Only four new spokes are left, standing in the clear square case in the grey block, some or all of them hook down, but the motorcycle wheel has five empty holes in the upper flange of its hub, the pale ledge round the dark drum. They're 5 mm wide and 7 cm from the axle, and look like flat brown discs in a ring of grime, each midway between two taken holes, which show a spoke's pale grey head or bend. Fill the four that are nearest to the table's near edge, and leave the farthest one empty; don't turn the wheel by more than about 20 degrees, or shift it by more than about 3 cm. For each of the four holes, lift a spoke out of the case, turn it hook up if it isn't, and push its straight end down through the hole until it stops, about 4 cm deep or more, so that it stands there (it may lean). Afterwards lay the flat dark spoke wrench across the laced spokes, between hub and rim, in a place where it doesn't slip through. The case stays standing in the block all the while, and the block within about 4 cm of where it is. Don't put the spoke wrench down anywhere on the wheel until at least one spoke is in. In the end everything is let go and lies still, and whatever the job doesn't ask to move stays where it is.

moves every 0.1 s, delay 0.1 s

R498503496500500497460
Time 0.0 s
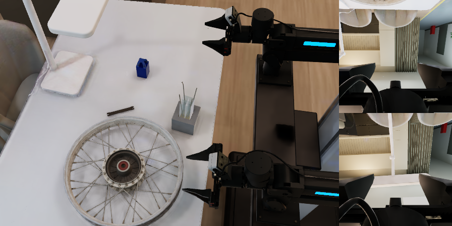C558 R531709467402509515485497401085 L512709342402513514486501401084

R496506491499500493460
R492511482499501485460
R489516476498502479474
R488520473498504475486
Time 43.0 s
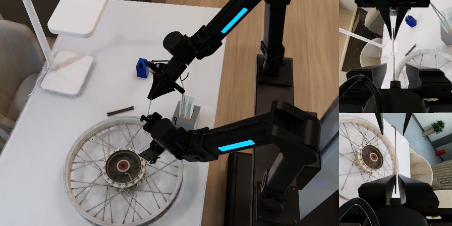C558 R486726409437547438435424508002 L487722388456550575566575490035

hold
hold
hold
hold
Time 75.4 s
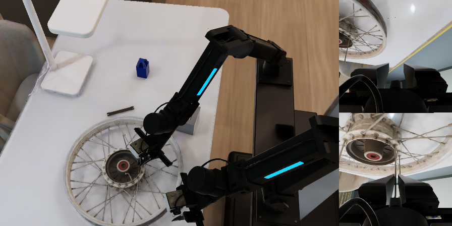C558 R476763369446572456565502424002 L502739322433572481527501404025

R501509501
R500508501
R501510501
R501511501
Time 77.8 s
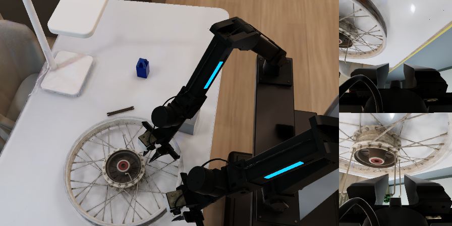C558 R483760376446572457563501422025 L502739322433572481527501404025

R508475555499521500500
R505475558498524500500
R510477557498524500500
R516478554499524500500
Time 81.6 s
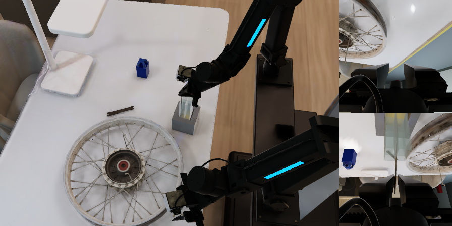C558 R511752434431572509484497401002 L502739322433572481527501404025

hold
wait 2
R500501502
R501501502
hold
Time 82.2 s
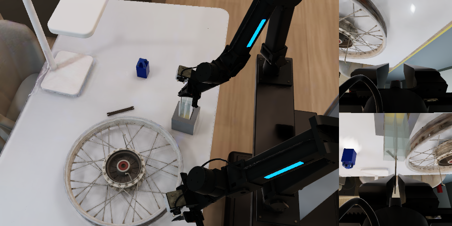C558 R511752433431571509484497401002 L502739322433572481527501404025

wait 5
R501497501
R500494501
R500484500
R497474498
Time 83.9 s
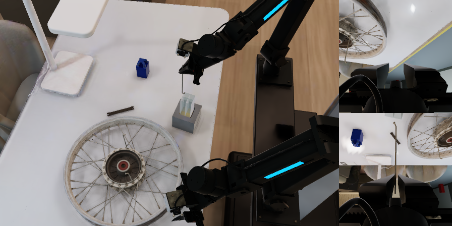C558 R511721436432572512482500402002 L502739322433572481527501404025

R492487486479504497499 L499499503503499499510
R489495482473506496499 L498498506505499498510
R487500479469508496499 L495494518513498496506
R486499478467508496499 L493492528520497495500
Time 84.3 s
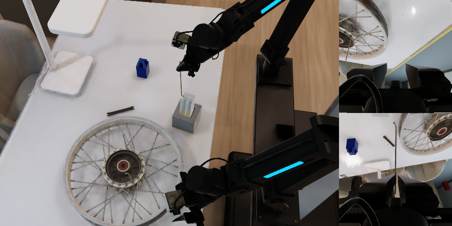C558 R508718434437577502474481405002 L502739324435574484529504404034

R484497477466509497499 L493491537526496493500
R483496477466509498499 L495492540528495491500
R483495477466509498499 L494490542530495491500
R483495478467509498499 L494490542530494491500
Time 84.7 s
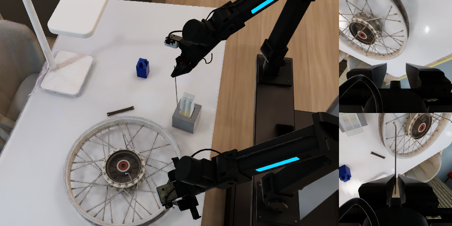C558 R504721429441579482459451423002 L498735336441581505534530411035

R484495478467508497499 L494489542530494491500
R484495478467508497499 L493489542530495490500
R483494478467508498499 L493488542530495491500
R483493478467509498499 L492487542530495491500
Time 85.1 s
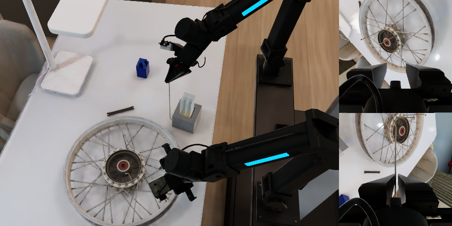C558 R499724424442571460444430456002 L495731353450579534546558433035

R483492479467509498499 L491486542530495491500
R483491479467508498499 L490485542530495492500
R483492479469507498499 L490485542530494492500
R482492479472506499499 L489484542530494492500
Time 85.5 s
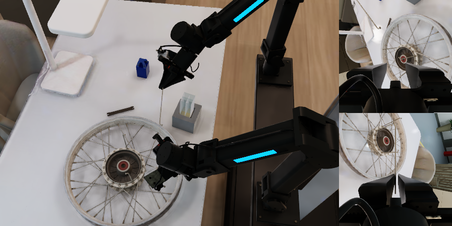C558 R494726419439560448436424488002 L493728366454570555556571457035

R481492478480504501499 L489484540528495493500
R479493477486501502499 L490486539525496493500
R483492480492499503499 L492489534517497494500
R488491484495498504499 L493490530510498496500
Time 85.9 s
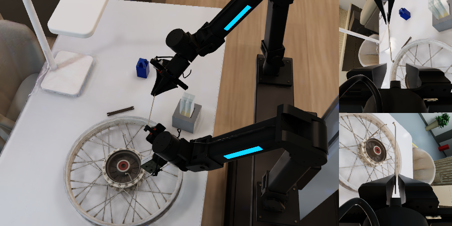C558 R488728413437550441433426508002 L489724382456551573565575486035

R493490489497497504499 L494492521505499498500
R496491493497497503499 L494494513
R498490494497497503499 L496498505
R499491494497497503499 L497499502
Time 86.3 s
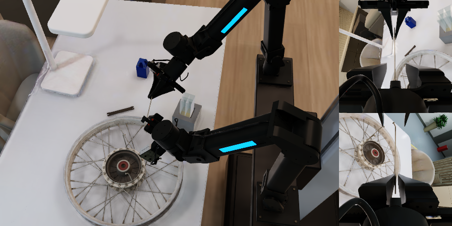C558 R486728412436550441434426509002 L488722388456549575566574490035

R499491493498497503499 L497500501
R499491493498497503499 L497500501
R499492494498498502499 L497500501
R499495497 L497499500
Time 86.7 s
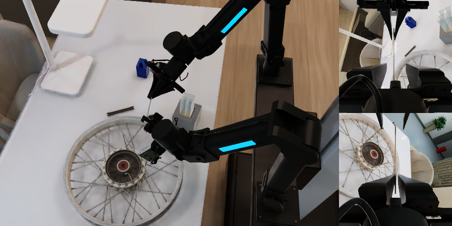C558 R486727411436548440435425509002 L488722388456549575566574490035

R500497498
R500498499
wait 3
L496505506
L493509512
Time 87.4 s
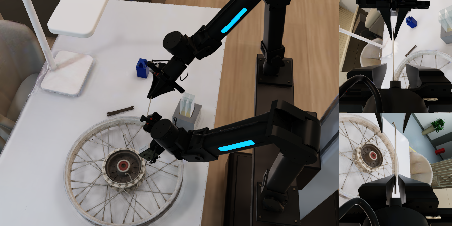C558 R486726410437547439435424509002 L487722388456549575566574490035

L490511517499500501500
L488510519
L489508518500499501481
L491507515501499500481
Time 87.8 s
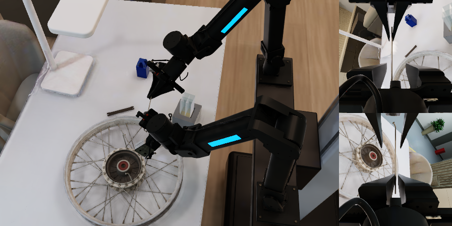C558 R486726410436547439435424509002 L484726394456550574566574489031

L494504509501499500488
L497502504
hold
hold
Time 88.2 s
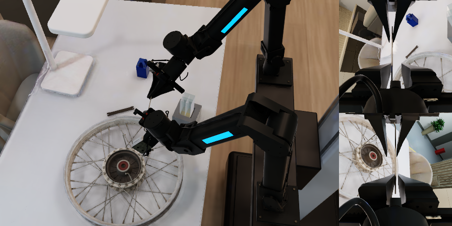C558 R486726410436547439435424509002 L482728397455550574566574489016

L500499501500500500484
L500499501501500500484
L502501501500500500494
R499498500 L503502501
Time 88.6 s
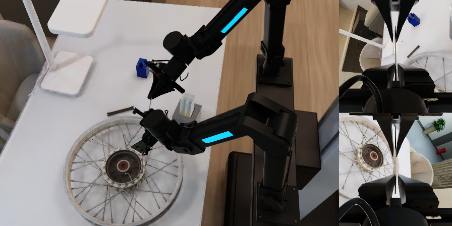C558 R486726410437548439435425509002 L481727397454549574565575490001

L503502501
L503502500
L503502500
L503502500
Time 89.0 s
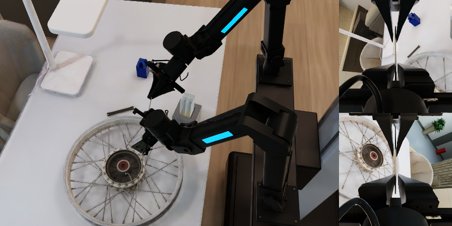C558 R486726410437548439435425509002 L481727397454549574565576490001

L503502501
L502502500
L502501500
L502501501
L502501501
L502501501
L502501501
L502501501
L502501501
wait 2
R499499500500500501525
R499499500500500501525
R500500500500500500517
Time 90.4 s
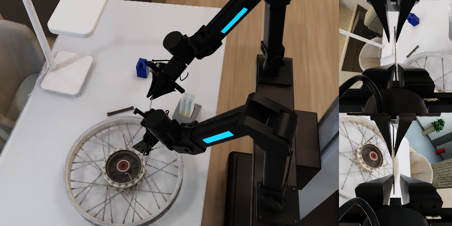C558 R486726410436547439436424509016 L482728397455550574566575490001

R501503500 L496497499
R502504500 L496497499
R502504500 L496497499
R502504500 L496498499
R503503502 L496498498
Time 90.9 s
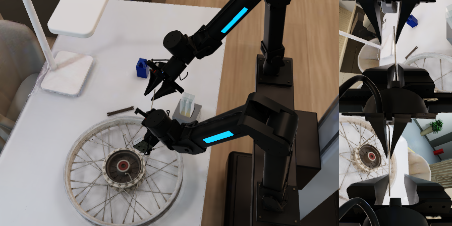C558 R485725410436546438436423509025 L483728398456550575566574489001

R504502503 L496498498
R511498511502499499515 L496498497
R517496519503498500515 L496499495
R512506523509493502509 L494501487497498501499
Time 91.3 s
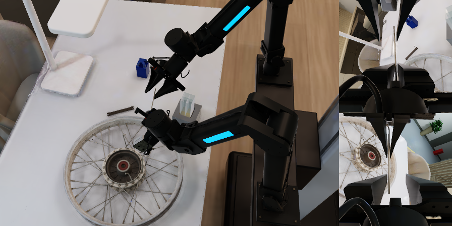C558 R487723412436546439437423509035 L483728398456550575566575489001

R504519522515488503500 L493502479494498500499
R495531519521484505500 L491505478486498501499
R489538516524482507500 L490505481479498502499
R486541515525480508500 L490508484473497503499
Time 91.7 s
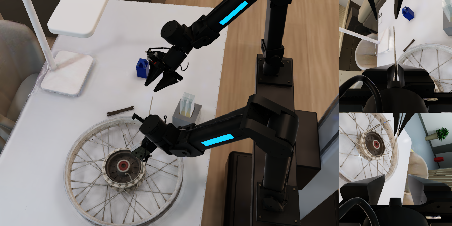C558 R485729421441554440445419481040 L480730390455560566566572479001

R486540516525480508500 L491511485469496503499
R486540517525480508500 L491512486468496502499
R487540517525480508500 L490513484468496502499
R486541518525481508500 L490515482468495502499
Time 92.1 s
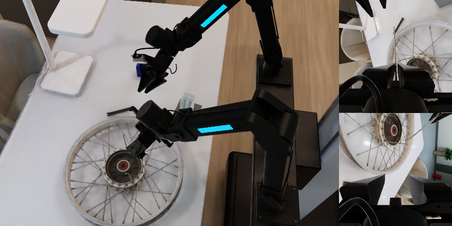C558 R478740426447563444460423450040 L477732387452576543564564458001

R486541518525481508500 L490514482467495502499
R486541518525481508500 L490512483467495502499
R486541519526481508500 L490511482467495502499
R486540519526481508500 L491510481467495502499
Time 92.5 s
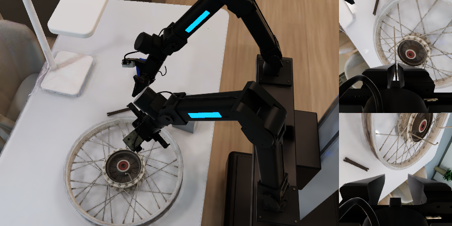C558 R470753433450573453484439423040 L474737384449586510565545438001

R486540519525481508500 L491509481467495503499
R486541519525481507500 L491508481467495503499
R486541519525481507500 L491508481467495503499
R486540519525481507500 L492509482470496503499
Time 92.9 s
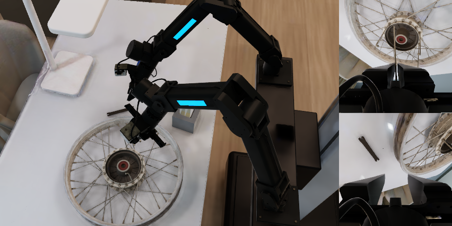C558 R463766440450579465510465407040 L470741380448581475566520427001

R486540518525481508500 L493510483472496503499
R489543516521484506500 L495513487480497502499
R492546512517487504500 L497516490487497502499
R498545508510492501500 L498513493494498502499
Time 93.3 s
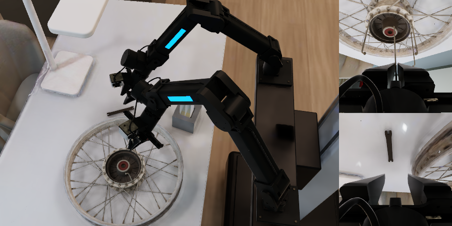C558 R456779445447582478532495405040 L469748376448571452567500426001

R502542504505496500500 L498508496497498503499
R504531502 L498502497498498503499
R505522501 L500501496497498502499
R504513501 L500498495497499502499
